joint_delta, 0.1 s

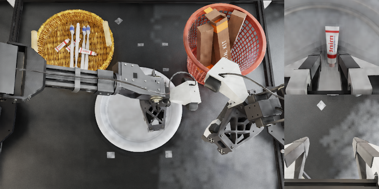R joints 11 -24 39 -1 53 57, -56 -165 186, -7 36 -93, 70 -65 -30, 57. L joints 3 39 -10 1 64 -6, 27 -31 15, 1 2 -100, -99 -14 -1, 19. Camera -155 2 803, 28 -1 -96, 0 -100 1

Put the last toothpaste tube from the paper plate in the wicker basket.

R500500500500500500501 L496497500493493504489
